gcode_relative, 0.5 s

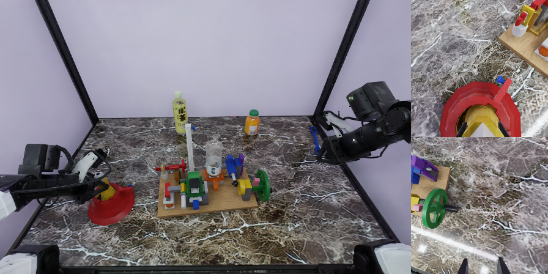R 237 -331 223, 42 21 -88, 27 -96 -10, 26. L 235 322 114, 56 -42 -71, -61 -79 -2, 28. Camera -171 -6 653, 76 1 -65, 0 -100 -1

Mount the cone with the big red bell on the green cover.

T1 G91 G1 X0.0 Y0.0 Z0.0 A0.0 B0.0 C0.0 S26.6
T2 G91 G1 X-0.2 Y0.1 Z12.0 A0.3 B-0.8 C20.1 S15.8
